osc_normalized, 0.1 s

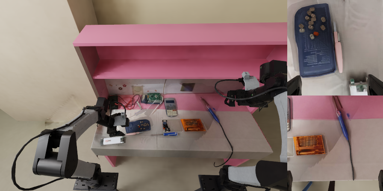R 279 -355 306, 46 1 -89, -2 -100 -2, 98. L 255 196 89, 12 -57 -81, -99 -5 -12, 77. Camera -118 50 801, 66 4 -75, 3 -100 -2

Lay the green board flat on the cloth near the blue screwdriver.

[0.000, 0.000, 0.000, 0.000, 0.000, 0.000, -1.00, 0.079, -0.146, -0.011, 0.019, 0.020, 0.015, -0.74]
